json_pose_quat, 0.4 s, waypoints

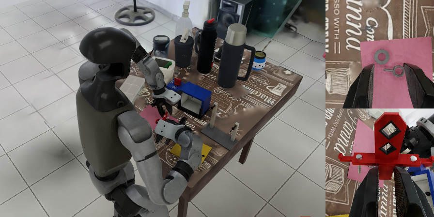R 185 -46 104, 15 92 -35, 65 18 74, 14. L 250 25 44, 6 -39 -92, -98 -20 2, 32. Camera -240 -574 864, 43 56 -71, 79 -61 0
{"right": {"position": [0.185, -0.046, 0.104], "rotation": [0.142, -0.329, -0.754, -0.550], "gripper": 0.014}, "left": {"position": [0.250, 0.025, 0.044], "rotation": [0.137, 0.760, -0.617, 0.150], "gripper": 0.032}}

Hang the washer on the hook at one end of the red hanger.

{"right": {"position": [0.184, -0.048, 0.100], "rotation": [0.143, -0.334, -0.756, -0.545], "gripper": 0.000}, "left": {"position": [0.255, 0.027, 0.043], "rotation": [0.107, 0.785, -0.597, 0.127], "gripper": 0.033}}
